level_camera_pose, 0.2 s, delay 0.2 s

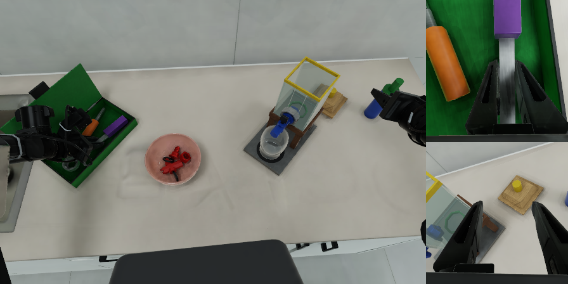R 376 480 371, -12 44 89, 96 29 -2, 43. L -332 697 372, 43 76 50, 75 1 -67, 14. Camera 722, 0 88 47, 100 0 0
R594620343488544589596529498043 L417674343543576550575501433014

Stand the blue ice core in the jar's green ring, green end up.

R617633354491538592599509505044 L417675343543576549575501433026
